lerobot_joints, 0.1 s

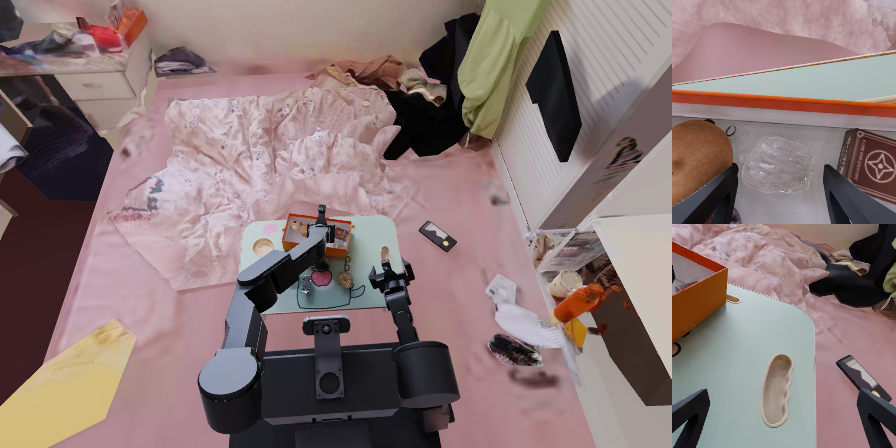R joints 4 11 5 -106 6 2 31, 442 -222 101, 94 1 -34, 12 -95 29, 99. L joints 57 0 -78 45 70 36 -35, 633 0 35, 58 -8 -81, -14 -99 0, 54. Camera -150 -9 1304, 54 -3 -84, -7 -100 -1
{"right_j1.pos": 4.2, "right_j2.pos": 11.3, "right_j3.pos": 5.2, "right_j4.pos": -105.9, "right_j5.pos": 5.8, "right_j6.pos": 2.1, "right_j7.pos": 31.0, "right_grip.pos": 99, "left_j1.pos": 57.3, "left_j2.pos": -0.1, "left_j3.pos": -78.3, "left_j4.pos": 44.7, "left_j5.pos": 70.1, "left_j6.pos": 36.0, "left_j7.pos": -35.4, "left_grip.pos": 54}

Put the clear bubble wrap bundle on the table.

{"right_j1.pos": 4.2, "right_j2.pos": 11.3, "right_j3.pos": 5.2, "right_j4.pos": -105.9, "right_j5.pos": 5.8, "right_j6.pos": 2.1, "right_j7.pos": 31.0, "right_grip.pos": 99, "left_j1.pos": 57.2, "left_j2.pos": 1.1, "left_j3.pos": -78.0, "left_j4.pos": 41.4, "left_j5.pos": 70.4, "left_j6.pos": 34.3, "left_j7.pos": -34.3, "left_grip.pos": 55}
